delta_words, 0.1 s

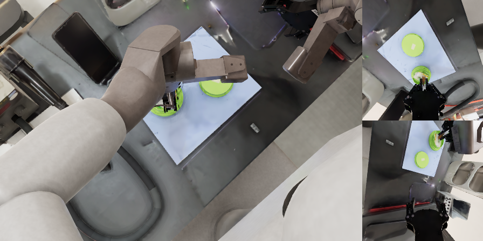R 192 918 378, -46 86 21, -75 -50 43, 69. L -26 980 236, 0 100 0, 15 0 -99, 9. Camera 1041, 0 98 19, 100 0 0

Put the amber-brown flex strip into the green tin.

R right 0 tipaway 0 open 1 L left 5 down 7 away 13 ccw 1 close 4
